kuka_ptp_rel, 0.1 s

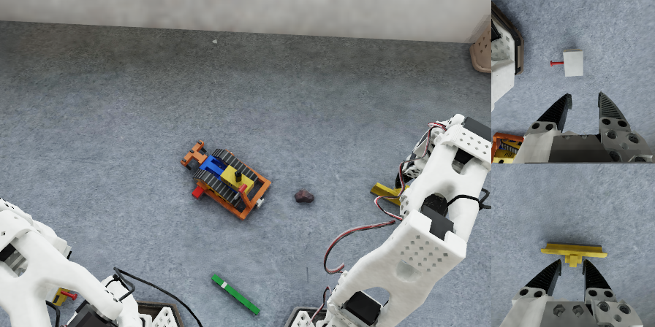R joints 33 29 -19 80 101, 204 -245 46, -1 0 -100, 44 90 -1, 20. L joints -57 -33 41 78 23, 82 236 79, 4 6 -100, 26 96 7, 33. Camera -2 0 553, 41 -1 -91, 3 -100 3

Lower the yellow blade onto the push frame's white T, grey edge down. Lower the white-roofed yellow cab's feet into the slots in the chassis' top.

R: GRIP(19.0)
L: PTP_REL {A1 -1.63, A2 -0.77, A3 1.17, A4 -0.56, A5 -0.15}
L: GRIP(33.1)
